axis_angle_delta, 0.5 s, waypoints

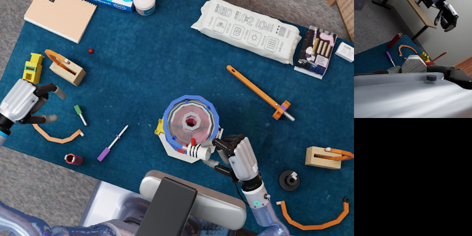R 324 -62 276, -24 94 -24, 65 34 68, 36, tips -23 79 134, -29 133 134, -29 84 76, -47 87 73, -63 88 64. L 300 343 307, 14 -82 -55, 95 -4 30, 45, tips 33 76 136, 38 140 133, 36 85 76, 53 87 71, 71 91 66. Camera 214 -22 1363, 16 6 -99, 35 -94 0

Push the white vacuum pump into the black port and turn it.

right position: 1.5 -7.6 -3.7; rotation: 0.38 0.90 -0.24 27.3; gripper: 0.0; thumb: 0.0 0.0 0.0
left position: -1.2 7.6 0.3; rotation: 0.74 -0.39 0.55 16.6; gripper: 5.2; thumb: 0.0 0.1 0.0; index: 0.0 0.0 0.0
